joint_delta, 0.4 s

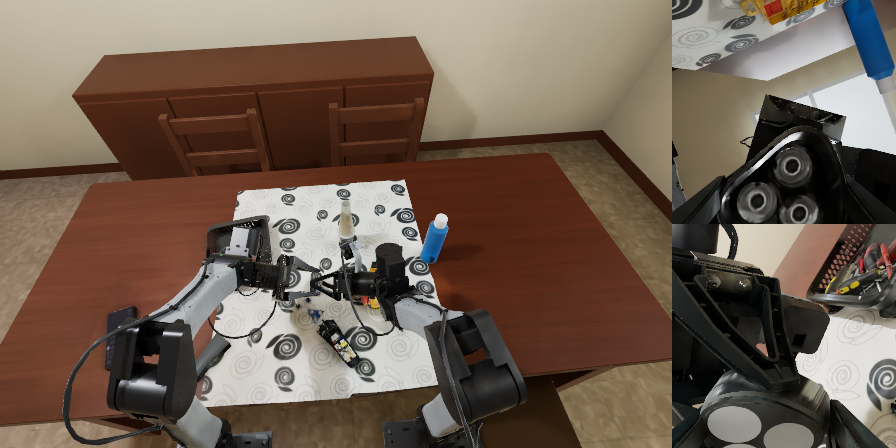R joints 13 90 37 33 -63 34, 318 -5 177, 22 96 -16, 56 -26 -78, 53. L joints -11 98 66 -35 67 -93, 314 11 181, -3 -93 -36, 93 -16 34, 54. Camera -66 -39 876, 62 -2 -78, -7 -100 -3

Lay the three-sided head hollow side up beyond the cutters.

R501498497504505504527 L500500500500500500494
